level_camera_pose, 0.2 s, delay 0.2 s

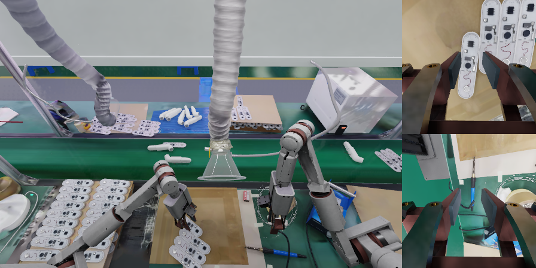R 224 627 232, 7 98 -20, 12 19 97, 32. L -45 764 289, 22 97 -12, -53 1 -85, 33. Base. Camera 812, 0 70 72, 100 0 0
R556657308507598480512519597032 L489691322522597488447501415033 B500500500

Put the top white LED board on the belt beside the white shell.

R556657308507598480512520597033 L480689328516598489447500415052
